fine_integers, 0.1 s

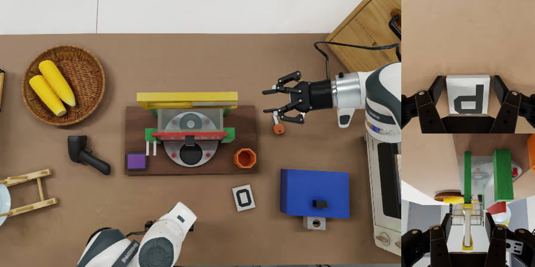R 662 -168 173, 0 89 -45, -100 0 0, 50. L 310 115 -1, -1 3 -100, 3 -100 -3, 77. Camera 484 11 870, 13 1 -99, -1 -100 -1
66184,-16838,17255,-15448,15462,9472,4987,31000,11549,-99,-31149,-507,77,7664

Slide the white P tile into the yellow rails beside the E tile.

66176,-16833,17265,-15437,15472,9464,4981,30943,11640,173,-31143,-539,-11,7682
